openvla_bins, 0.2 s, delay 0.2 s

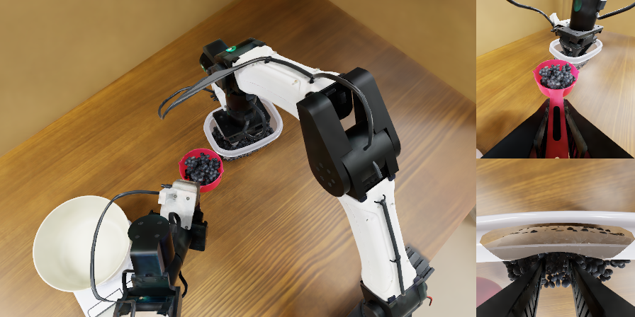R 8 -46 814, 1 45 90, 89 -41 19, 28. L -89 78 699, 19 -58 79, 98 19 -9, 19. Camera 745, 0 -43 -90

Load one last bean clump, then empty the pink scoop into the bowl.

128 128 128 127 128 128 77 128 128 128 128 128 128 0
